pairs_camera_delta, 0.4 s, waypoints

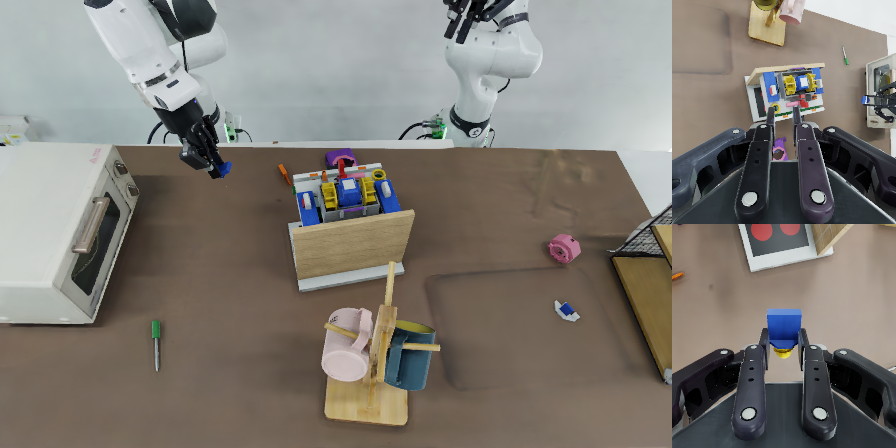R -244 -114 855, 29 68 68, -4 71 -70, 28. L 199 -315 692, -35 85 40, -92 -23 -32, 19. Camera 884, 2 -58 -81

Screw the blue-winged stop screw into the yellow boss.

R: position x=+91 y=-54 z=-65 rotation rx=-6.2 ry=+0.7 rz=-10.3 grip=-27 | L: position x=-98 y=-19 z=-39 rotation rx=-6.6 ry=-7.6 rz=+4.8 grip=-1
